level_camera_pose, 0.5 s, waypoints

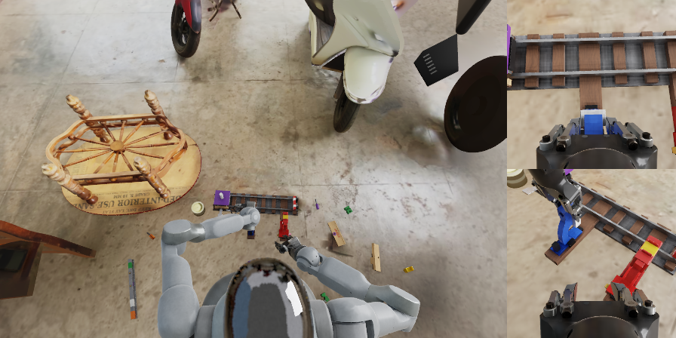R 123 1389 317, -33 82 47, 82 0 57, 50. L -23 1446 446, 2 96 27, 100 0 -7, 34. Camera 1541, -1 88 47, 100 1 0
R531847329467582547582500557050 L494862361502596527600500493034

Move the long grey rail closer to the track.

L494862361502596527600500493049
